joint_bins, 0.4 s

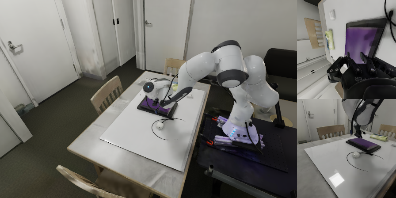R joints 62 40 -52 -120 -16 138 22, 572 -17 121, 5 -67 -74, -5 74 -67, 47. Camera 221 918 884, 34 -72 -61, -91 -42 -1

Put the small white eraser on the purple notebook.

110 103 126 102 119 152 110 156
